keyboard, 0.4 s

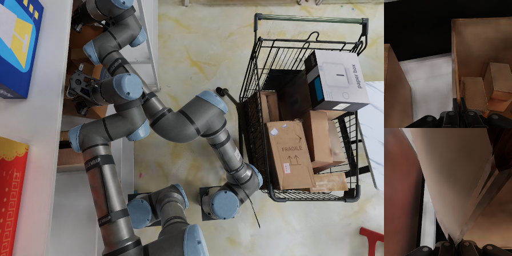R -442 791 642, -81 58 11, -14 -1 -99, 5. L -375 790 314, -76 64 11, 15 1 99, 5. Camera 1863, 5 96 26, 100 -5 0

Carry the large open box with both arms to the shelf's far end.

R> z30 L> z30
